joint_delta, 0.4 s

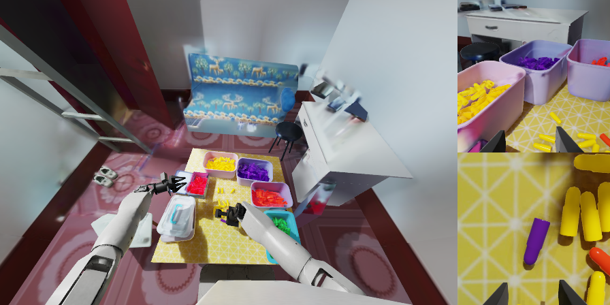R joints -8 -13 47 74 36 -31 50, 396 63 59, 3 34 -94, 100 -7 0, 34. L joints 9 35 -15 -56 35 -27 75, 554 317 254, 37 -92 -9, -93 -37 -1, 34. Torso joints -268. Base. Camera 159 61 1003, 63 0 -78, 0 -100 0

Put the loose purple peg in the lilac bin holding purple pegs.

R500504498492499501492495 L500500500500500500500501 B500500500
